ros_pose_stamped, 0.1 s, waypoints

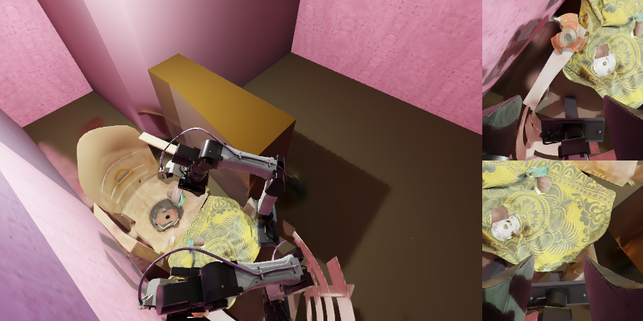R 285 -197 495, 43 -2 -90, -10 -100 -2, 51. L 272 187 545, 49 -2 -87, 0 -100 2, 87. Camera 136 265 1327, -3 -58 -82, -100 5 0
right_pose: {position: {x: 0.2849, y: -0.1966, z: 0.4952}, orientation: {x: 0.974, y: -0.050, z: 0.219, w: 0.001}}
right_gripper: {position: 0.0507}
left_pose: {position: {x: 0.2718, y: 0.1871, z: 0.5449}, orientation: {x: 0.967, y: 0.001, z: 0.253, w: 0.011}}
left_gripper: {position: 0.0870}

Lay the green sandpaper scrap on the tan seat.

right_pose: {position: {x: 0.2892, y: -0.1908, z: 0.4654}, orientation: {x: 0.970, y: -0.127, z: 0.206, w: -0.002}}
right_gripper: {position: 0.0496}
